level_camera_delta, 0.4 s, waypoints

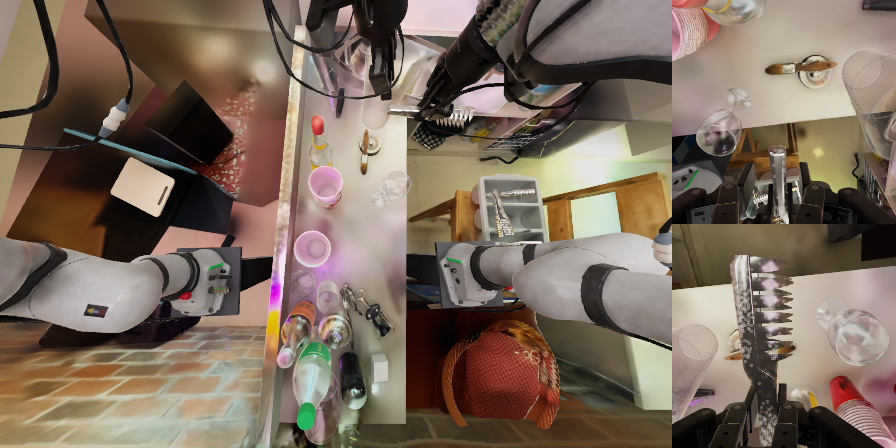R 210 395 319, -17 99 2, -15 0 -99, 21. L 117 342 336, 37 93 -6, 18 -1 98, 42. Camera 905, 3 99 14, 100 -3 0

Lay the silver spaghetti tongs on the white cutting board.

R498500502500500500479 L534552496497496499501
